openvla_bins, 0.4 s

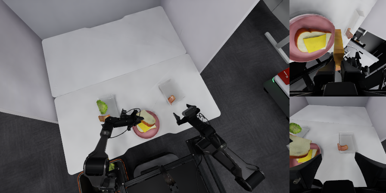R 236 89 925, -42 -44 80, 85 -50 17, 99. L -22 152 953, 82 -1 57, 33 -81 -48, 11. Camera 1103, 0 -30 -95

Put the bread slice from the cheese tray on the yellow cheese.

128 128 128 128 128 128 255 132 139 143 160 134 167 10
